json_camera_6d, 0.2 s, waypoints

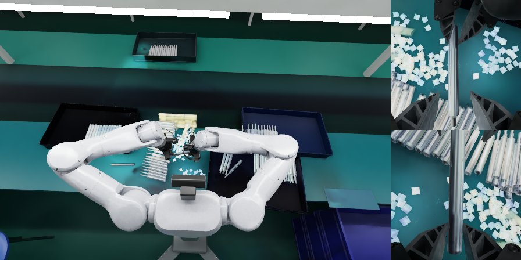R -40 124 1113, -40 33 85, -19 -94 27, 15. L -126 121 1069, 31 42 85, 24 83 -50, 36. Camera 1130, 2 -52 -85
{"right": {"position": [-0.040, 0.124, 1.113], "rotation": [-0.895, 0.052, -0.442, -0.190, -0.943, 0.274], "gripper": 0.015}, "left": {"position": [-0.126, 0.121, 1.069], "rotation": [0.922, -0.355, -0.154, 0.238, 0.835, -0.497], "gripper": 0.036}}

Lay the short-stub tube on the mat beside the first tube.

{"right": {"position": [-0.040, 0.124, 1.113], "rotation": [-0.895, 0.053, -0.442, -0.191, -0.943, 0.274], "gripper": 0.000}, "left": {"position": [-0.119, 0.129, 1.089], "rotation": [0.926, -0.347, -0.151, 0.230, 0.833, -0.504], "gripper": 0.036}}
